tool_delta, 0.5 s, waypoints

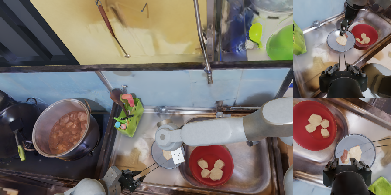R -104 994 316, -6 98 19, -97 -1 -24, 42. L -248 935 184, 35 86 37, 72 0 -69, 26. Camera 1158, -20 84 51, 97 24 0

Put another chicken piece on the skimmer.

R509484422501500500502 L500500500500500500474
